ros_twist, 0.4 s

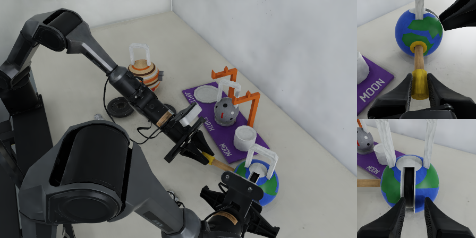R 408 -322 84, 76 41 -50, 47 -88 0, 27. L 394 -164 59, 43 -79 -44, -87 -48 0, 21. Camera 126 -558 669, 31 64 -71, 89 -45 -1

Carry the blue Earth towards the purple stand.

right_twist: {linear: {x: 0.052, y: 0.045, z: 0.099}, angular: {x: 0.04, y: -0.08, z: 0.00}}
right_gripper: {position: 0.032}
left_twist: {linear: {x: 0.000, y: 0.000, z: 0.000}, angular: {x: 0.00, y: 0.00, z: 0.00}}
left_gripper: {position: 0.000}
